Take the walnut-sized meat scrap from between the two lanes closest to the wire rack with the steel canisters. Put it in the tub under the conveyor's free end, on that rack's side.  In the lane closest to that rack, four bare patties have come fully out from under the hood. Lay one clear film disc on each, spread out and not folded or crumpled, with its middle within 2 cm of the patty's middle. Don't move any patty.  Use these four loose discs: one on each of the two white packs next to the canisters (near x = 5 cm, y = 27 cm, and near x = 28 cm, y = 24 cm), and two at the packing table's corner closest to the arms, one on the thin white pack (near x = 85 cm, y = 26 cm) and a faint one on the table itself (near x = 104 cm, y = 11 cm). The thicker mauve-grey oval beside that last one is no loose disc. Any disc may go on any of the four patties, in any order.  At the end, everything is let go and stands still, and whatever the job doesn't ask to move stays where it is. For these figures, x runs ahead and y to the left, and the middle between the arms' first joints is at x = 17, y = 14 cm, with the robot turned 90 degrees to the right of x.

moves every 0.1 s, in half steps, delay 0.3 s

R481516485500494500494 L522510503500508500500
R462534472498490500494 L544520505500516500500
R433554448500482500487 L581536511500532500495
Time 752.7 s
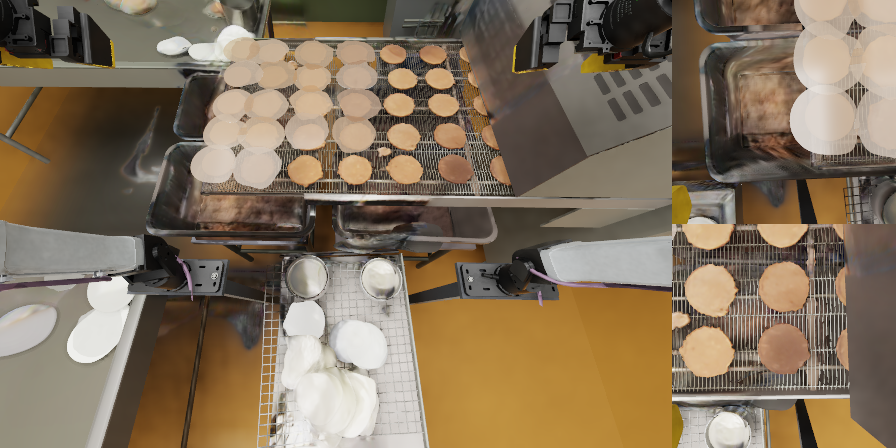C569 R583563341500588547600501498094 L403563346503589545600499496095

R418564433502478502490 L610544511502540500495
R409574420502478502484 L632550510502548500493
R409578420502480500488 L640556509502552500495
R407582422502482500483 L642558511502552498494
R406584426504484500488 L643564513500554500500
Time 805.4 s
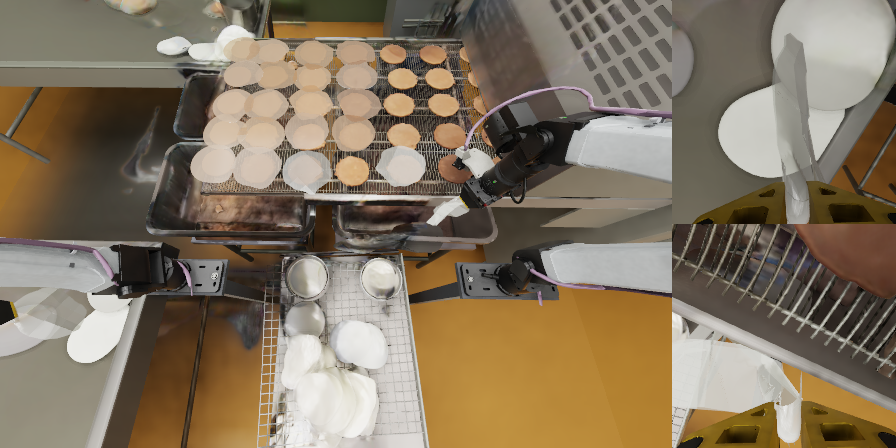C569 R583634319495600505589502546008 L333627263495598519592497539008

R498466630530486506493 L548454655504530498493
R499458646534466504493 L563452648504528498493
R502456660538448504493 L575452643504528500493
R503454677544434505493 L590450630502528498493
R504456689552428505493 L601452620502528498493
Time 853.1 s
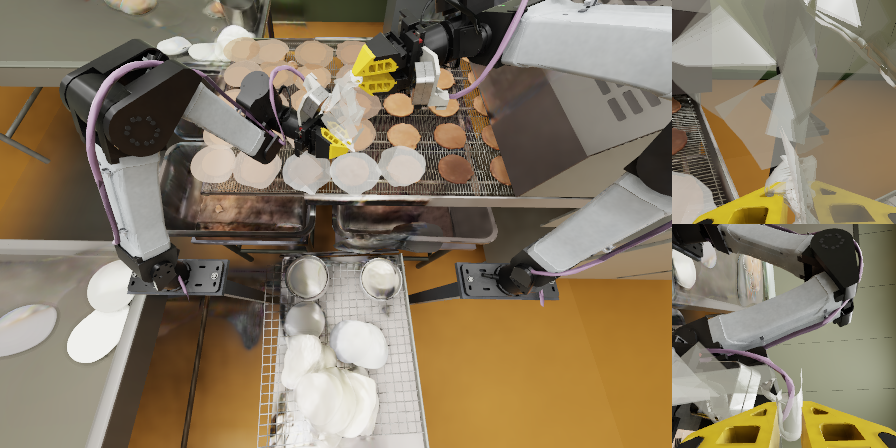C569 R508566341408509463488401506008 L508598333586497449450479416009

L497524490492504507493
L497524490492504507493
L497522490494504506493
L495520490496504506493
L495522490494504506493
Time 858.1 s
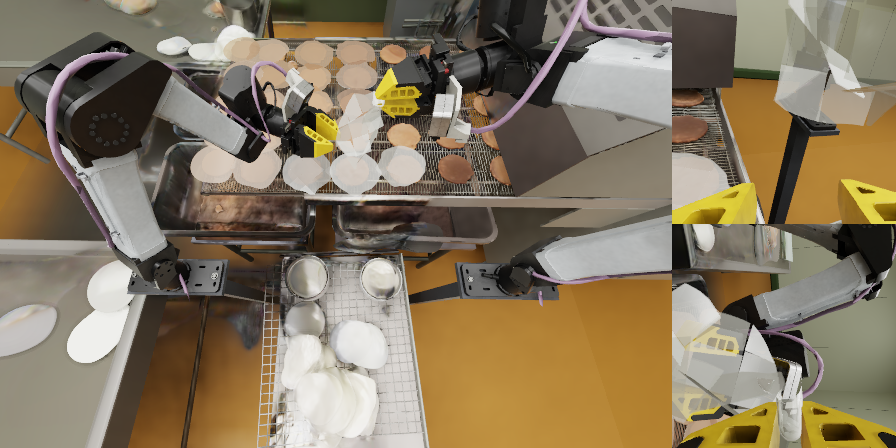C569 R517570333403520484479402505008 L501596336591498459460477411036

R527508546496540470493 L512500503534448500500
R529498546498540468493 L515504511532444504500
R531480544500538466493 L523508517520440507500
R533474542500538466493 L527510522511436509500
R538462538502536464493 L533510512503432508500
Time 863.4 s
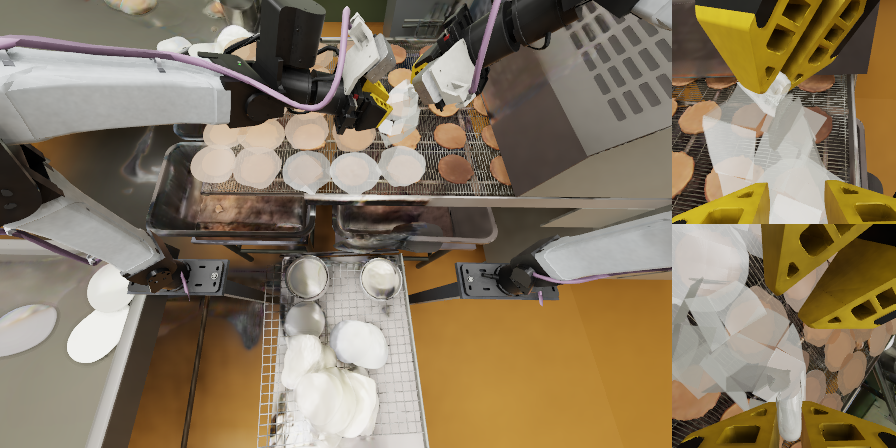C569 R535574346443578526437438547008 L525579341592535516515506401024

L502496502
hold
hold
hold
hold
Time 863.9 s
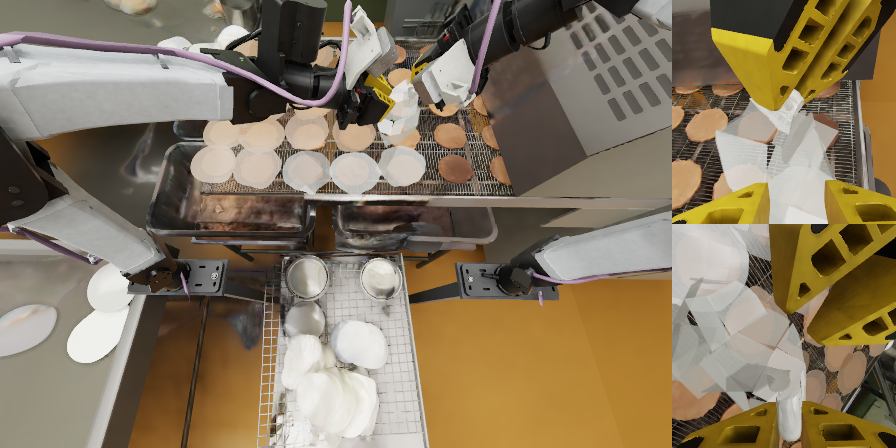C569 R535574346443578526437438547008 L526577343593533517515508401024

hold
L512504507
L525510512
L537516512
L542518509
L540514504
L536510502
L526506496
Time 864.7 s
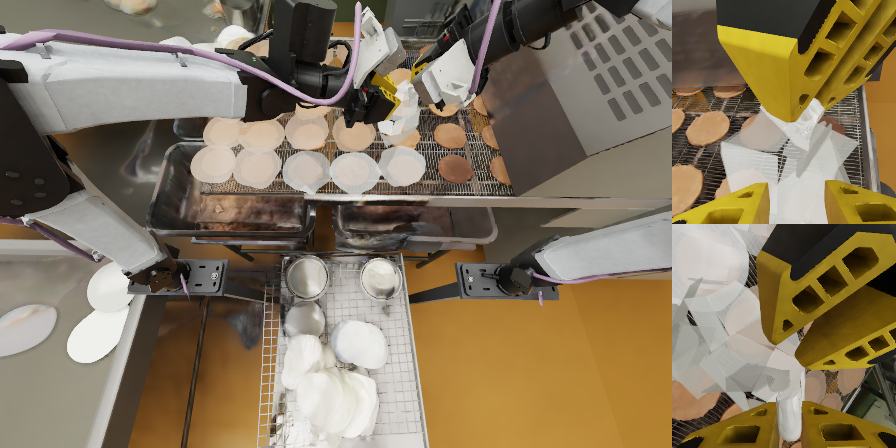C569 R535574346443578526437438547008 L530580346593533517515508401024

R498496498 L516506493
R494496496 L513504491
R494496496 L513504491
R494496496 L513504491
R494496496 L513504491
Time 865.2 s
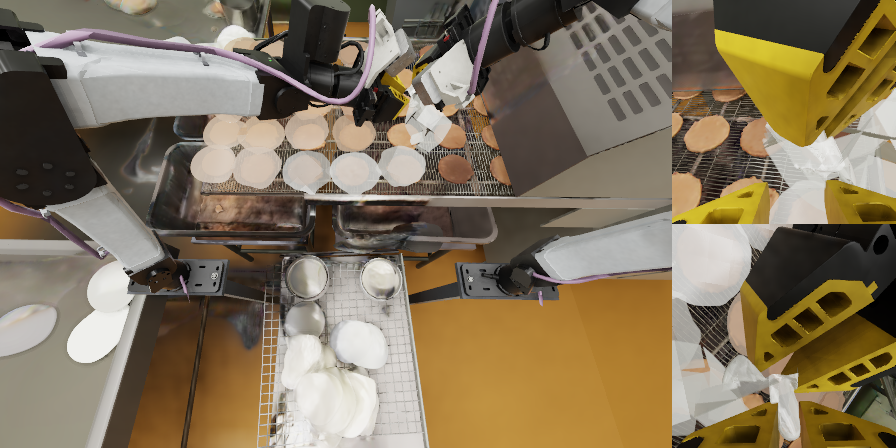C569 R536574347444578528437438547008 L533580347593533517515508401024

R496496498 L506500496
L502496502
L500496504
L500496504
L500496502
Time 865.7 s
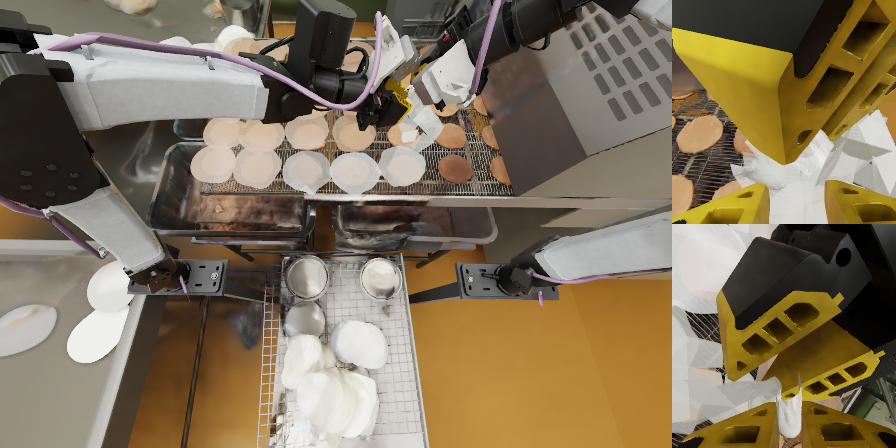C569 R535574346442577526437438547008 L535582346593534516514508401024

L498496502
L498496502
L498496502
L498496502
hold
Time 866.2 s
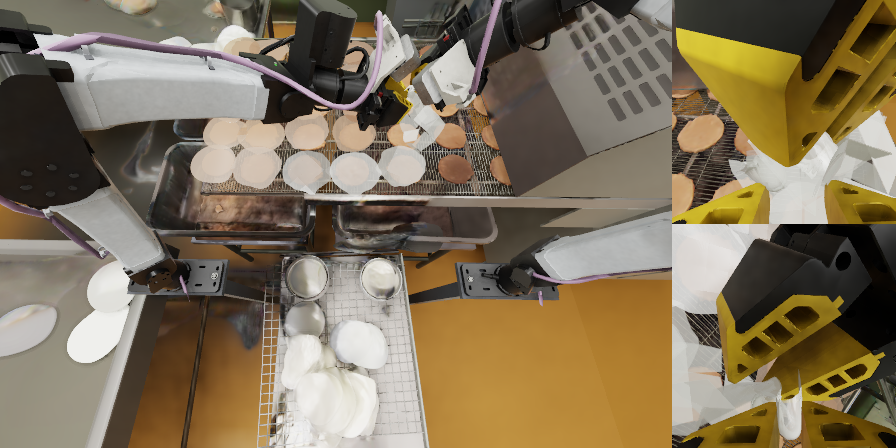C569 R535574346442577526437438547008 L535582346593534517515507401024

hold
L500496500500500500477
L500496498500500500477
L500496498500500500493
L500498500500500500493
L500498500500500500493
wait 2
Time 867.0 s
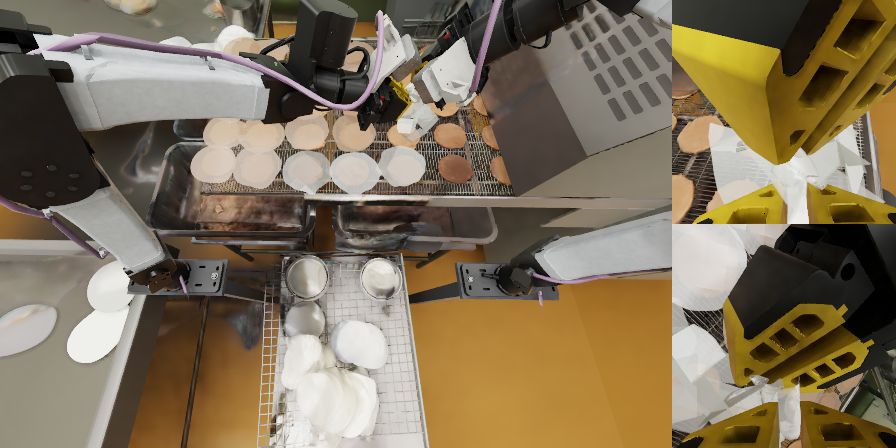C569 R535574346443577527437437546008 L535581346593533517515507401008

hold
hold
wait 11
R500502500498500498514
R500502500498500498509
R500502500500500500506
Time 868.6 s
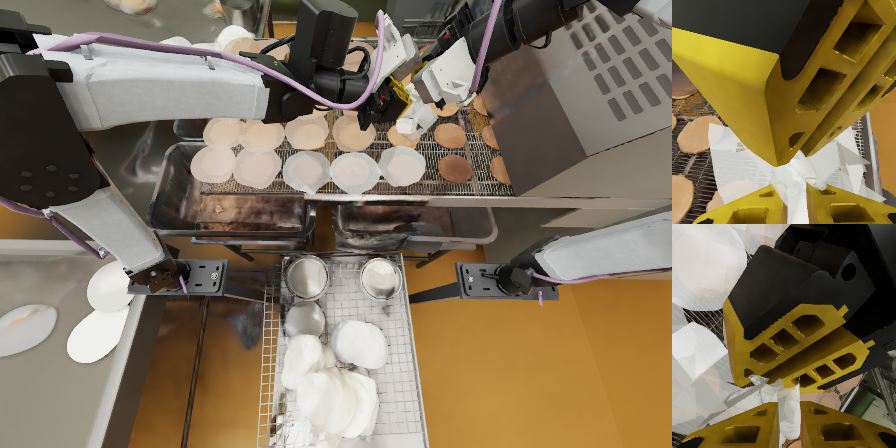C569 R535574346443577527437437546008 L535581345593534517515507401008

R500504504
R500504504
R500504502
R500504502
R504500502
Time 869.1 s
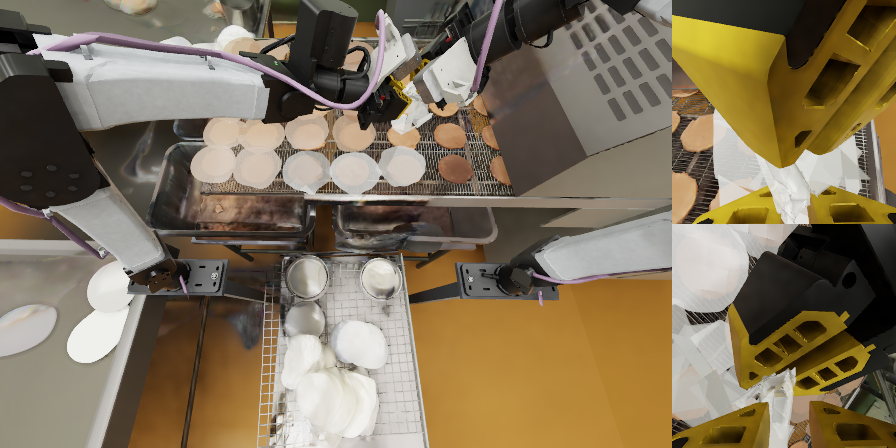C569 R535573346443578526437438547017 L535581346592534518516508402008

R506496498
R516484495500504500500
R525470490498506502500
R537456484500514506500
R545442485501522510500
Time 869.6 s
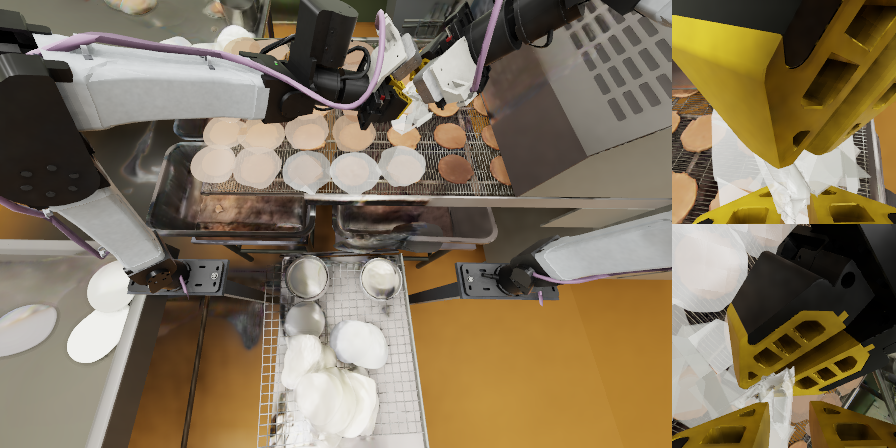C569 R535573346443578526437438547017 L535581346592534518516508402008

R551438487503530512507
R551446487503532514507 L498506498
R539462492501526510500 L498506498
R528482498500518504500 L498506498
R518496501498512500500 L498506498
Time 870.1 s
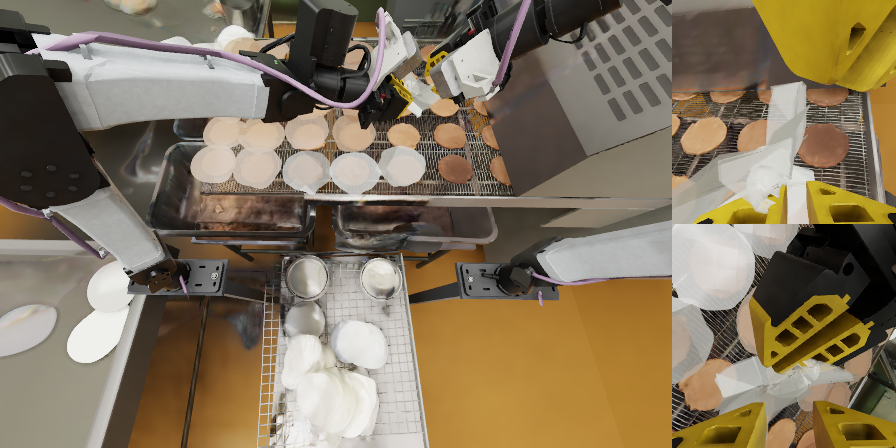C569 R540568342443577529442438553022 L535581346593533517516508402008

R518500503498510500500 L498506500
R518500503500510498500 L498506500
R516500503500508498500 L498506500
R514500501500506498500 L498506500
R510498499 L498506500
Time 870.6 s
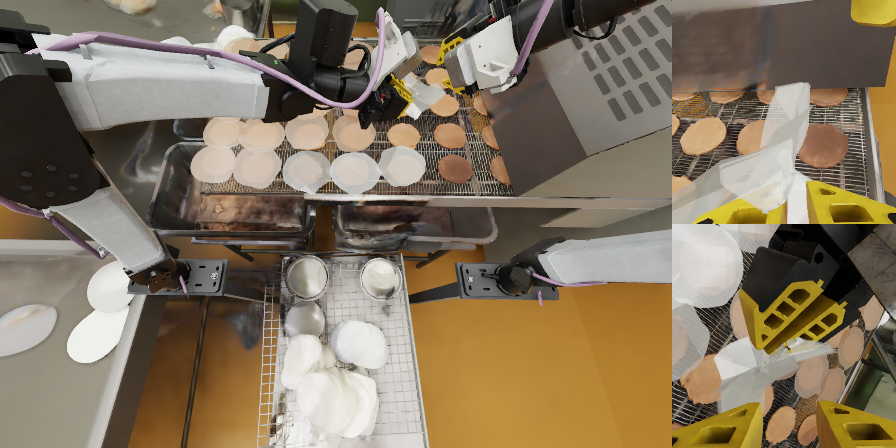C569 R542565341442575533448435556023 L535581346593533517516508402008

R506496498 L498506500
R504498498 L498506500
L498506500
L498506500
L498504500
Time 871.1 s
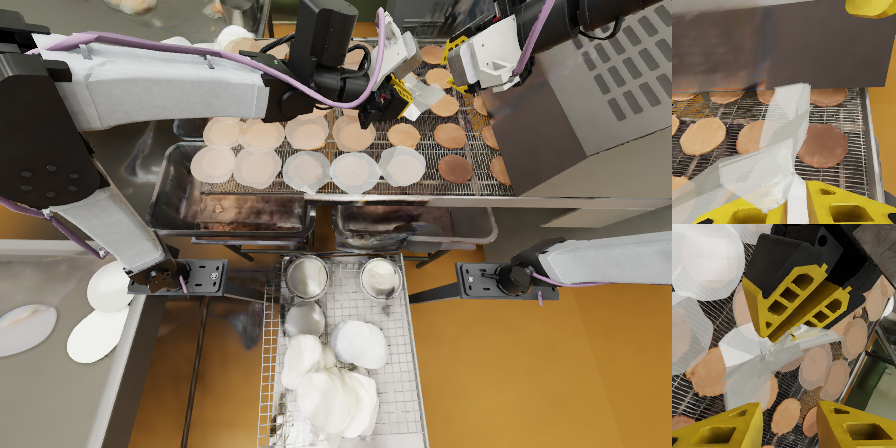C569 R544565342444575535449436558023 L535580346593533517515508402008

L498506500
L498504500
L498504500
L498504500
L498504500
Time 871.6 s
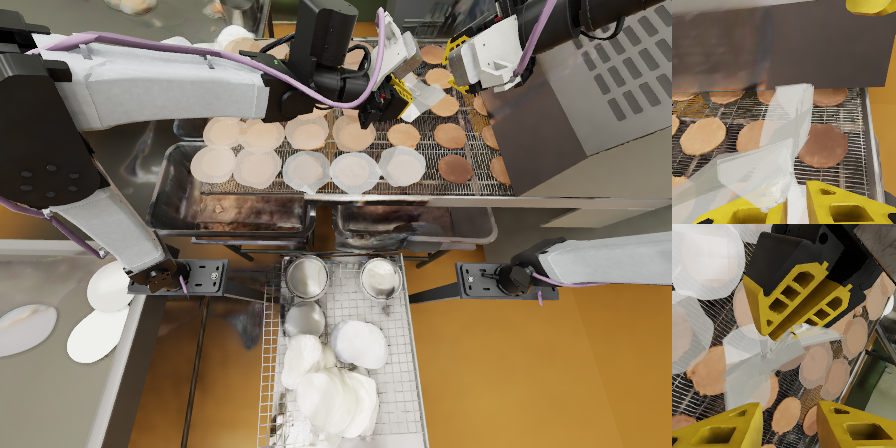C569 R545565342444575535449436558023 L535581346593533517515508402008

hold
hold
hold
hold
hold
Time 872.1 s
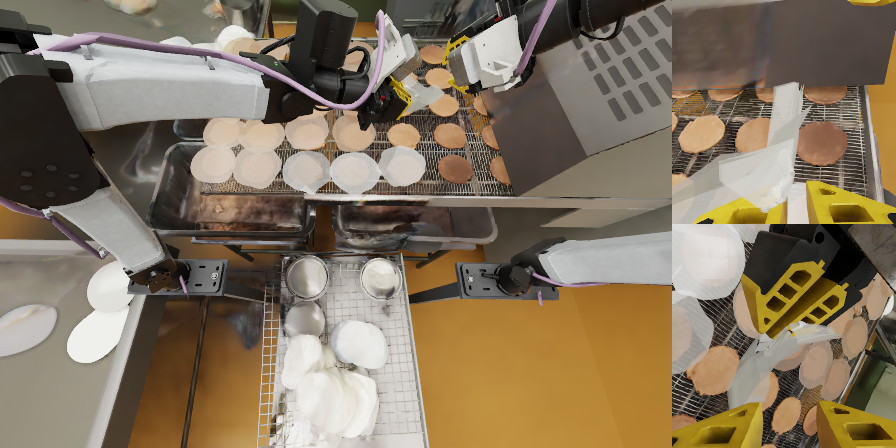C569 R545565342444575535450436558023 L535581346593534517515508401008

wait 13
L494496504488498501493
L490494505476496501493
L483488509464492500493
L485474511458488495493
L485460511452486493493
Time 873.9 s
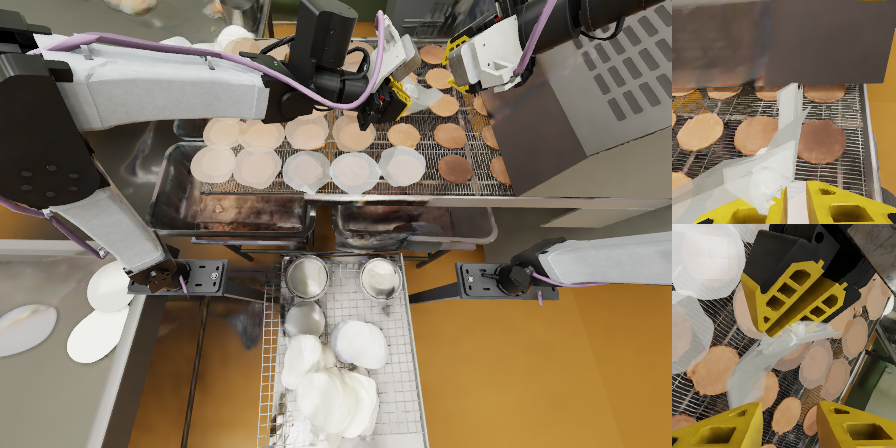C569 R545565342444575535449436558023 L534582346592535516516505401008

L485446513448484491493
L485438515444482491493
L485436515440480490493
L487436513436478490493
L487438511433478490493
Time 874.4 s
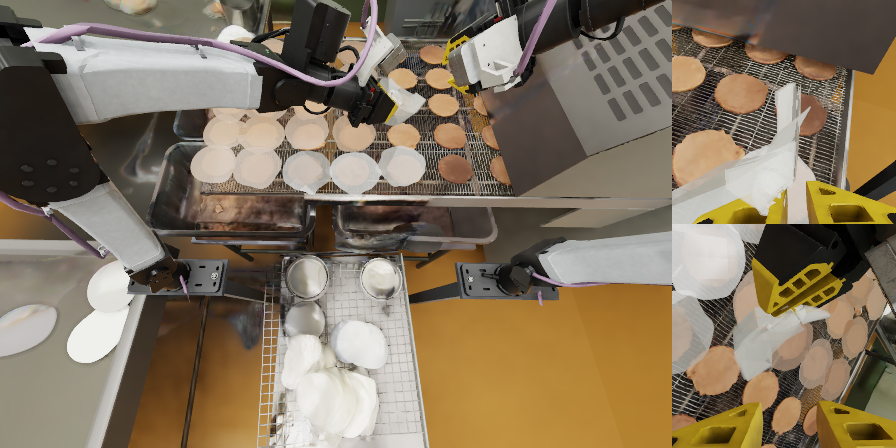C569 R545565342444575535449436558023 L529586348589544512525475407008

L487442511428476492493
L487448511426474493493
L489456511424472495493
L491464511420472499493
L493474514418470501493
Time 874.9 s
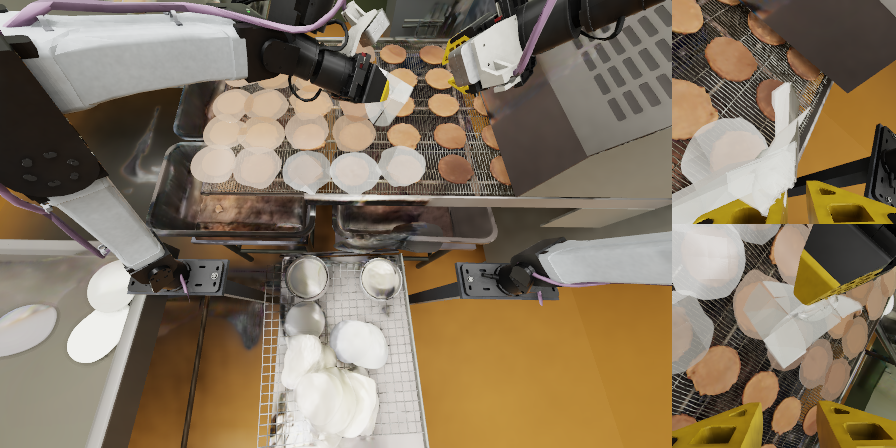C569 R545565342444575535449436558023 L524581350587549506539439431008

L497482516416470501493
L497492516414470505493
L499494514413468507493
L501492514415468507493
L503490510417468507493
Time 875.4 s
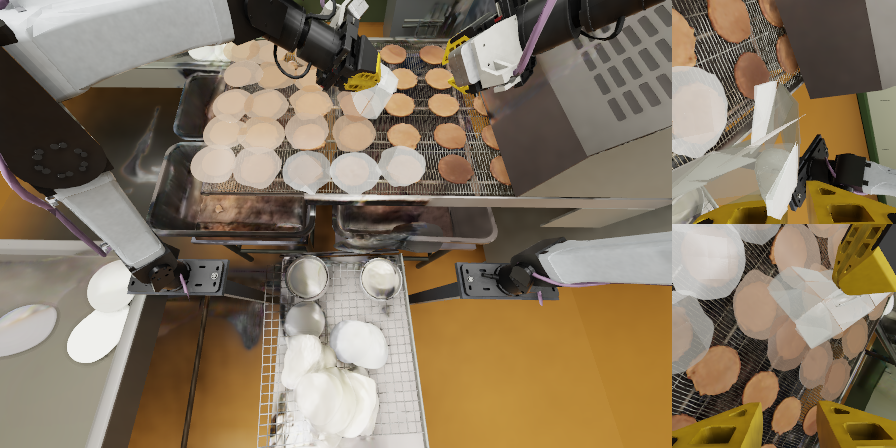C569 R545565342444575535449436558023 L519575351585552498550416478008

L503492510417470509493
L503496510419470509493
L505498510423470509493
L505498508423470511493
L508498506427472512493
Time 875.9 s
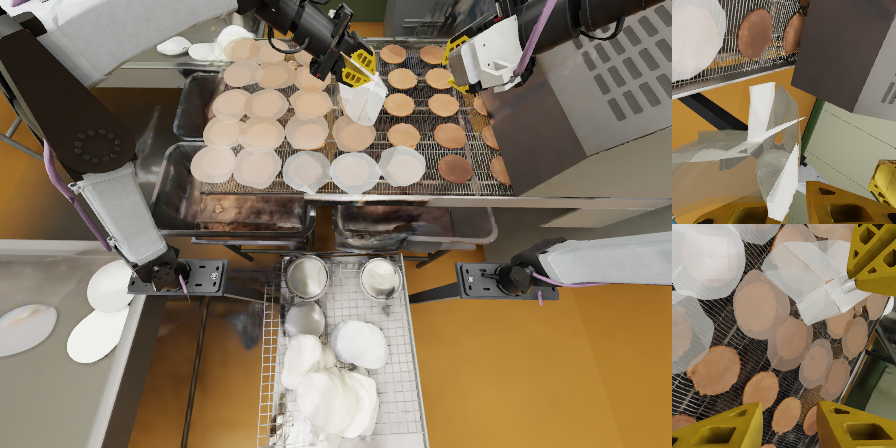C569 R545565342444575535449436558023 L517574353583554487555425538008

L507498508431474512493
L507502508435476510493
L507502508439478510493
L508504504445480511493
L510504505451482509493
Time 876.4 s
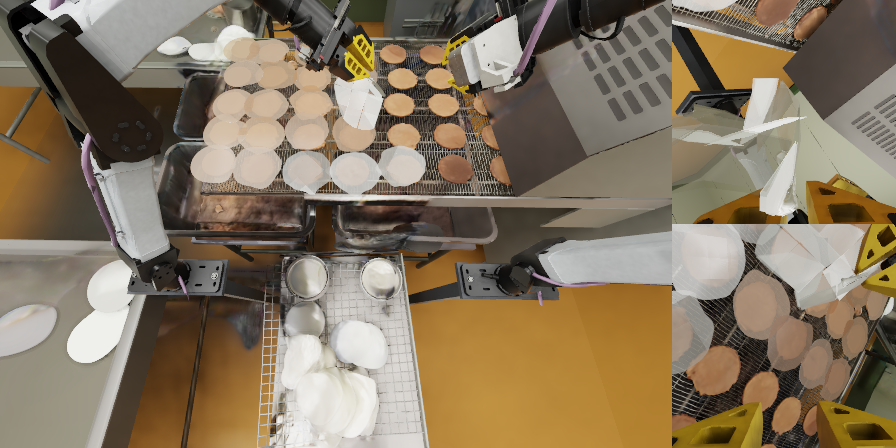C569 R545565342444575535449436558023 L516573353581554479551452571008

L510506505466488506493
L508506504478494505493
L506508506486496503493
L506508506490498501493
L506510506492500500493
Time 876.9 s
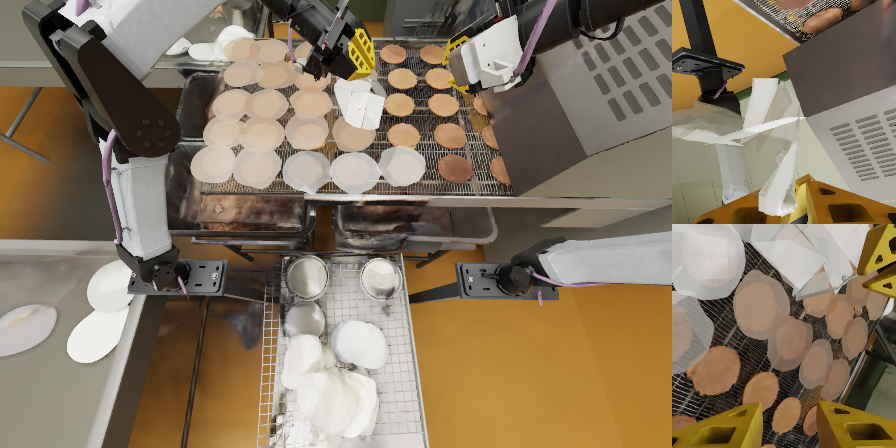C569 R545565342444575534449436558023 L517572353581552473544476587008

L508510506494500500493
L506510504
L504506502
hold
hold
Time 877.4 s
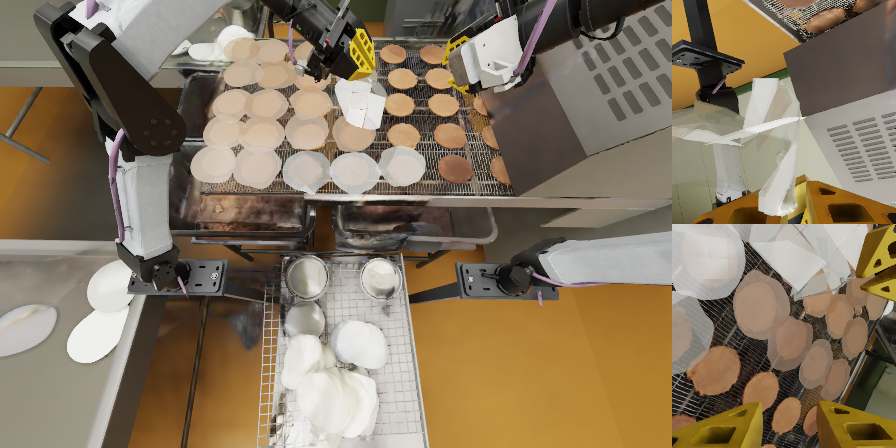C569 R545565342444575534449436558023 L517573354581551472543480588008

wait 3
L502504498512506499493
L504508498524510495493
L508512497539518490493
L508518495547522489493
L507516486557526489493
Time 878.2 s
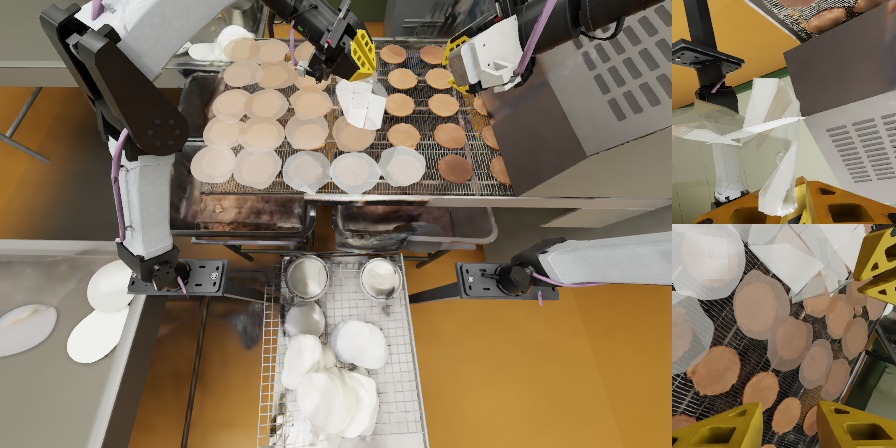C569 R545565342444575534449436558023 L517573354581551472543479588008

L507506482565528486493
R500502502494506502500 L507494476573532484493
R502504504488512503500 L508486472579534483493
R503506508480518507500 L508488474583536483493
R503506512475524508500 L507494476585536483493
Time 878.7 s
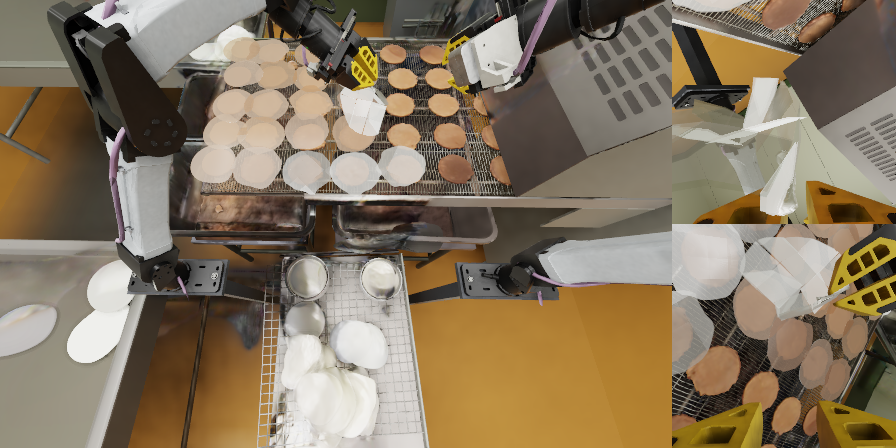C569 R545565342444575534449436558023 L520580356582552475551455573008

R501504518473528510500 L509498479589538483493
R501496518473532512500 L509502479591538484493
R503494520469536514500 L509500477593540486493
R503496520467538514500 L507498476595538486493
R501498522465540514500 L509496479597538486493
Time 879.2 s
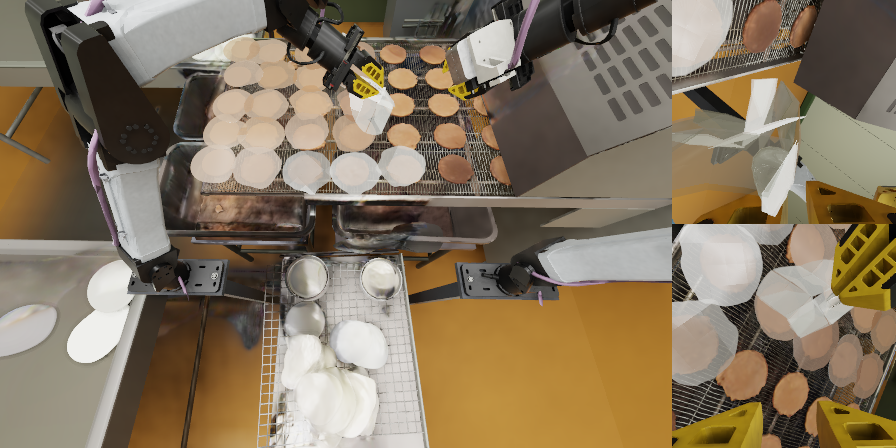C569 R546568342446579529457444571023 L523583355583552481556423532008

R501498520465540514500 L507498478597538486493
R501498522465542514500 L507498480597538488493
R501498522465544514500 L507500480597536490493
R501500522463544514500 L507498480595534490493
R501500520463544514500 L507496480595534492493
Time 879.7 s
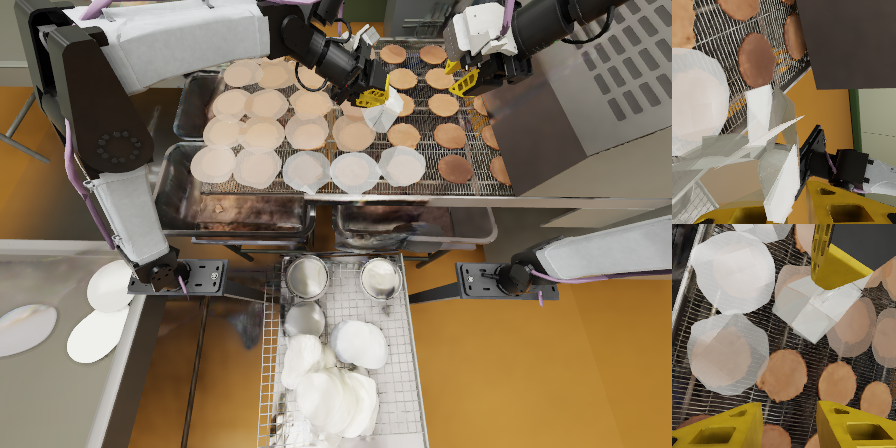C569 R548571343449583523478461590023 L526587353585552489548416475008

R501500522465544512500 L505496480591532492493
R501500522465544510500 L505494482589530493493
R501500522467542510500 L503494482584526495493
R501500522469540510500 L505492482582524495493
R499500520471538508500 L503490482576522495493
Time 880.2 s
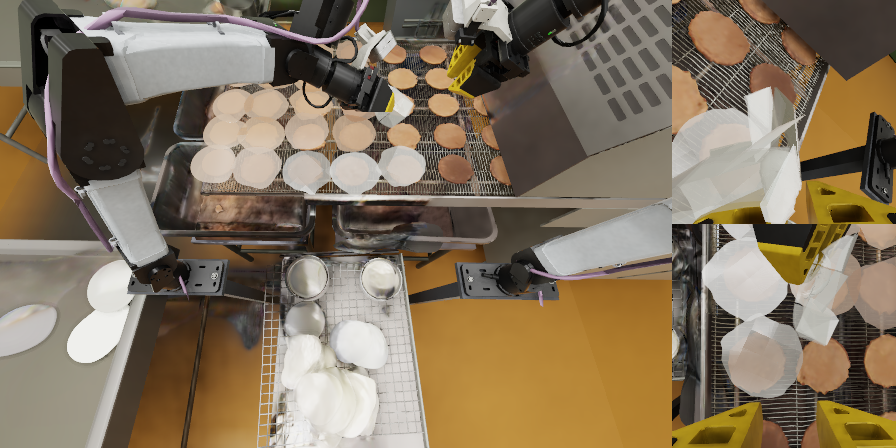C569 R550573346450585515506487599023 L530592351587549497530442424008

R499498518473536508500 L501490484572520496493
R497498518476532507500 L501488486564518496493
R499498518480530507500 L501486486560516498493
R495496518488520505500 L497480486544510499493
R495494514494514504500 L495480486530506498493
